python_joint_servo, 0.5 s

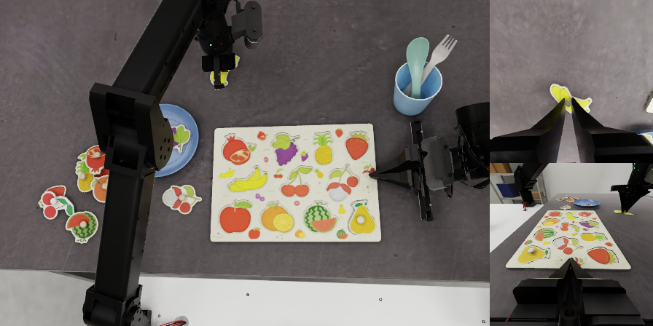R joints 7 112 42 -7 -68 -77, 266 -110 13, -3 93 -37, 100 3 0, 0. L joints -16 149 138 -77 -1 71, 493 173 18, 4 0 -100, -100 -7 -4, 11. Camera -3 1 842, 33 14 -93, 4 -99 -13
right.servo_j([0.127, 1.950, 0.729, -0.123, -1.182, -1.340])
right.gripper.move(0.000)
left.servo_j([-0.280, 2.596, 2.412, -1.337, -0.014, 1.241])
left.gripper.move(0.011)

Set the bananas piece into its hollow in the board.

right.servo_j([0.127, 1.952, 0.726, -0.124, -1.141, -1.340])
left.servo_j([-0.289, 2.625, 2.610, -1.526, -0.012, 1.231])
left.gripper.move(0.000)
